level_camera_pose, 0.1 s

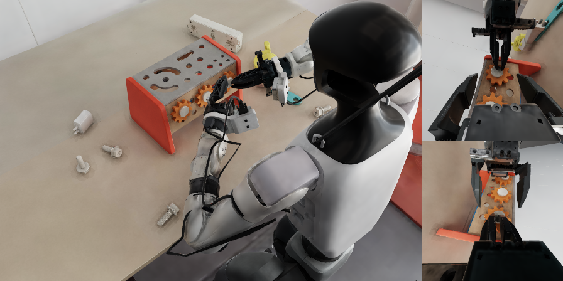R 59 661 704, -95 24 -20, -24 -97 -2, 7. L 39 660 678, 25 -5 97, 25 97 -2, 71. Camera 780, 0 78 62, 100 0 0
R515665426405524480476403498007 L510665420525495597525597498071

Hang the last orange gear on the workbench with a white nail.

R514664426405523480477403498006 L510665420526495597525597498072
